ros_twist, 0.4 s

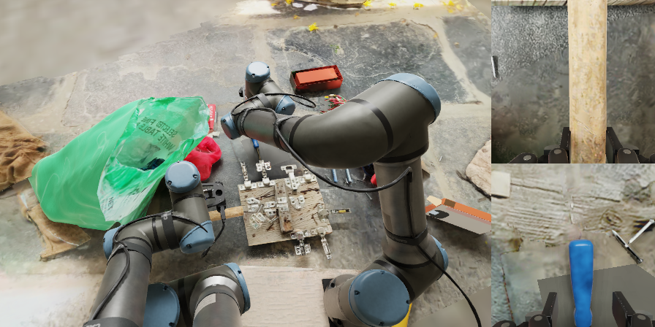R 627 -21 58, 0 0 -100, 15 -99 0, 53. L 264 182 121, 0 0 -100, -99 -13 0, 33. Camera -26 53 1012, 47 -3 -88, -6 -100 0

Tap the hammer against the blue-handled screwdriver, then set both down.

right_twist: {linear: {x: -0.001, y: 0.001, z: -0.057}, angular: {x: 0.00, y: 0.00, z: 0.02}}
right_gripper: {position: 0.052}
left_twist: {linear: {x: 0.000, y: 0.000, z: 0.000}, angular: {x: 0.00, y: 0.00, z: 0.00}}
left_gripper: {position: 0.000}
